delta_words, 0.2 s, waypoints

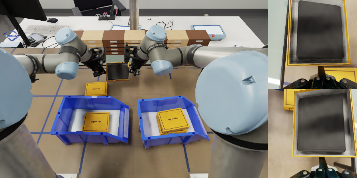R -14 613 616, -35 91 23, -5 -26 96, 0. L -169 614 607, 33 91 26, 5 26 -97, 0. Camera 759, 0 78 62, 100 0 0

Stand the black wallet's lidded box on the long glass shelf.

R left 65 up 46 near 5 tipaway 22 tipleft 1 L left 64 up 46 near 2 tipaway 22 cw 1 tipleft 1
